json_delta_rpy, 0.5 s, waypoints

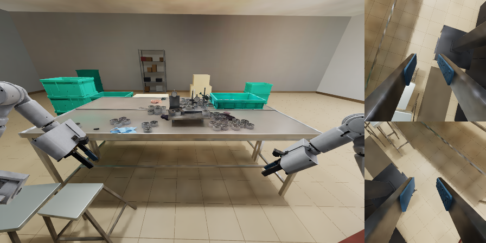R 445 -381 84, 28 43 -86, 73 -68 -10, 40. L 439 371 142, 6 -44 -89, -96 -26 7, 39. Base. Camera 48 1 512, 90 -1 -43, -1 -100 1

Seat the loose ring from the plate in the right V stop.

{"right": {"position": {"x": 22.2, "y": 17.9, "z": 79.7}, "rotation": {"roll": 7.1, "pitch": -13.8, "yaw": 19.5}, "grip": 0.41}, "left": {"position": {"x": 12.1, "y": -24.3, "z": 61.6}, "rotation": {"roll": -10.6, "pitch": -7.8, "yaw": -14.0}}, "base": {"forward": 1.0, "left": 0.0, "turn_left": 0.0}}
